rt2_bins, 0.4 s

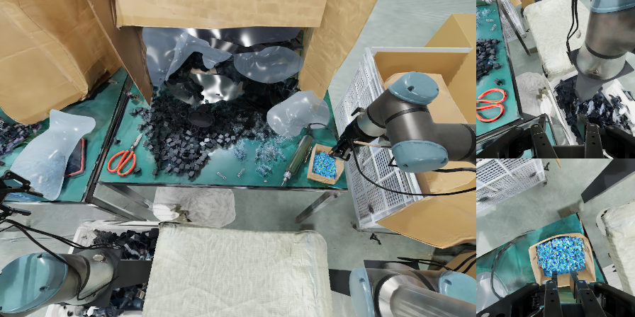R 399 -305 123, 5 13 -99, -91 42 1, 22. L 188 623 142, -4 -46 -89, -93 34 -13, 52. Camera 57 -7 745, 45 4 -89, 4 -100 -2

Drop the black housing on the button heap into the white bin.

0 128 128 128 128 128 128 190 183 64 143 159 105 73 104
